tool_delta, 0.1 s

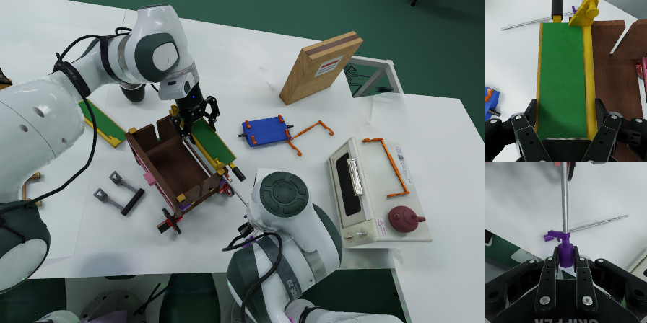R 170 652 146, 15 98 11, 77 -18 61, 23. L 3 648 391, 36 85 -37, -77 6 -63, 73. Camera 868, 17 89 43, 98 -19 0

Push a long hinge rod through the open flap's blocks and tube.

R559499500513501499477 L502499500500500500460
